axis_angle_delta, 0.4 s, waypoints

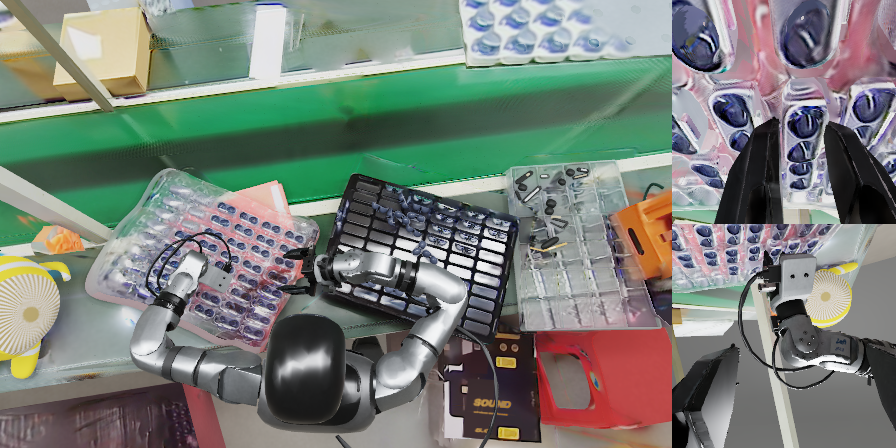R 219 89 218, 0 89 -46, -98 10 19, 70. L 244 337 65, 10 29 -95, -93 38 2, 23. Camera 42 -28 1139, 30 1 -95, 3 -100 0

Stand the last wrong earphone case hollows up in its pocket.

right position: 0.0 0.0 0.0; rotation: 0.20 0.91 0.36 0.1
left position: -0.2 0.2 -1.0; rotation: 0.25 0.86 0.45 0.5; gripper: 3.8
